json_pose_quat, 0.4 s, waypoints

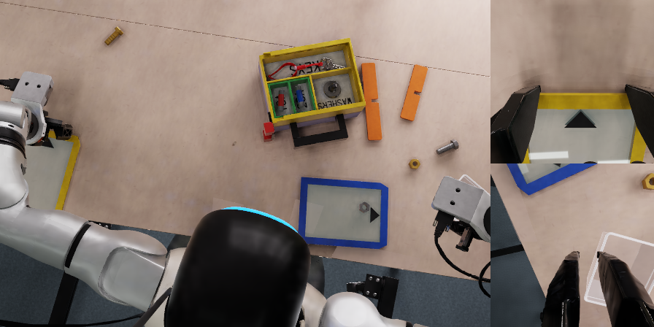R 215 -287 99, 3 26 -97, 99 -16 -1, 15. L 171 415 13, 21 3 -98, 11 -99 -1, 66. Camera 56 7 920, 17 6 -98, 30 -95 0
{"right": {"position": [0.215, -0.287, 0.099], "rotation": [0.090, -0.757, -0.640, -0.096], "gripper": 0.015}, "left": {"position": [0.171, 0.415, 0.013], "rotation": [0.009, -0.993, -0.052, -0.105], "gripper": 0.066}}

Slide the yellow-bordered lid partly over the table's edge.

{"right": {"position": [0.214, -0.288, 0.099], "rotation": [0.092, -0.757, -0.639, -0.096]}, "left": {"position": [0.139, 0.406, 0.007], "rotation": [-0.001, -0.997, -0.041, -0.071], "gripper": 0.067}}
